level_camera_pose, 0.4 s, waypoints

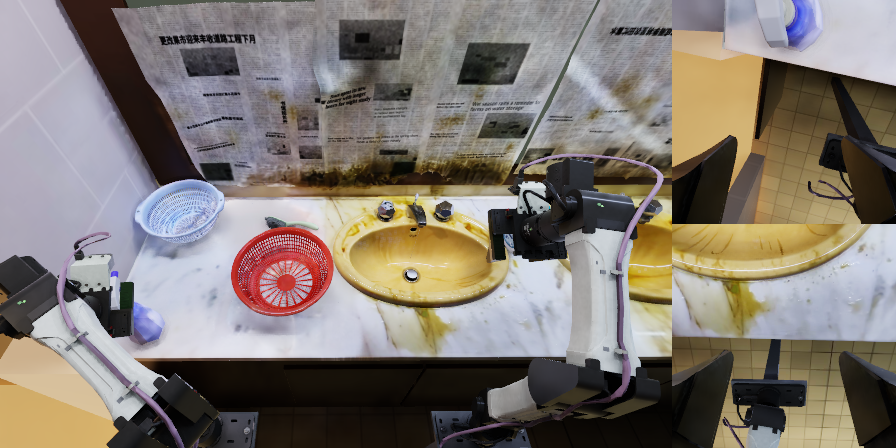R 379 581 407, -2 88 48, 100 1 2, 87. L -460 651 268, -23 88 42, 97 16 19, 86. Camera 888, 1 76 65, 100 -1 0
R595645352498588548600501502087 L385663317477588542597516519086

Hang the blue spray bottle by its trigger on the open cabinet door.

L379664329483578560596500527087
